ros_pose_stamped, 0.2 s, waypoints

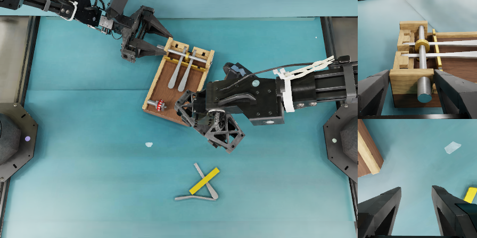R 16 -58 79, 0 1 -100, -65 -76 -1, 27. L 265 40 52, -32 -94 -14, -95 32 0, 45. Camera -134 -1 685, 28 1 -96, 1 -100 0
right_pose: {position: {x: 0.0159, y: -0.0578, z: 0.0786}, orientation: {x: -0.939, y: 0.344, z: 0.001, w: 0.005}}
right_gripper: {position: 0.0272}
left_pose: {position: {x: 0.2654, y: 0.0400, z: 0.0516}, orientation: {x: 0.439, y: -0.612, z: 0.381, w: 0.535}}
left_gripper: {position: 0.0448}

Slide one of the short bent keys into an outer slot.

right_pose: {position: {x: -0.0231, y: -0.0685, z: 0.0755}, orientation: {x: -0.935, y: 0.356, z: 0.002, w: -0.003}}
right_gripper: {position: 0.0274}
left_pose: {position: {x: 0.2654, y: 0.0400, z: 0.0517}, orientation: {x: 0.440, y: -0.613, z: 0.381, w: 0.535}}
left_gripper: {position: 0.0000}
